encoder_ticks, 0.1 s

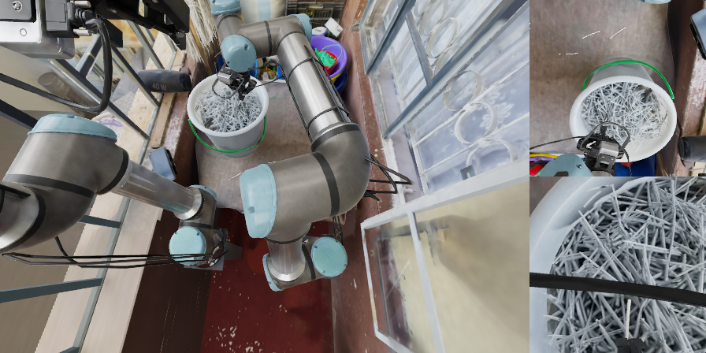R joints 109 -72 71 -90 -90 37, 550 98 307, 1 0 -100, 31 95 1, 3. L joints 1 -106 32 -15 -62 -90, 258 142 714, 47 2 -88, -1 100 2, 88. Camera -21 -46 907, 38 5 -93, 7 -100 -3
3287,1234,2861,1023,1024,2467,3,2055,843,2416,1872,1341,1027,88

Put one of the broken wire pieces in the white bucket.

3360,1300,2833,988,1025,2549,0,2055,843,2416,1872,1341,1027,88
